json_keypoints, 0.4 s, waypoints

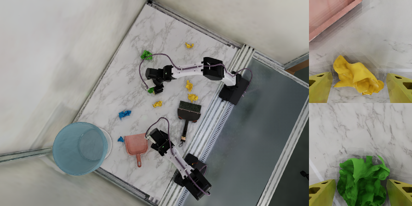R 438 -39 15, 24 37 -90, 82 -57 -2, 65. L 242 230 15, 24 -1 -97, 0 -100 1, 64. Camera 282 197 1344, 7 -12 -99, -87 -49 0
{"right": {"points": [409.6, -84.2, 122.8, 403.4, -15.4, 15.9, 473.2, -63.6, 14.5]}, "left": {"points": [213.4, 230.7, 131.2, 242.5, 187.6, 15.1, 242.4, 272.0, 14.4]}}

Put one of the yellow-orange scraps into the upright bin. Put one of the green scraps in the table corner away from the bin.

{"right": {"points": [409.2, -84.5, 121.4, 409.2, -19.3, 14.5, 467.6, -59.6, 13.5]}, "left": {"points": [211.5, 231.4, 129.2, 240.4, 196.2, 12.9, 240.3, 265.7, 12.6]}}
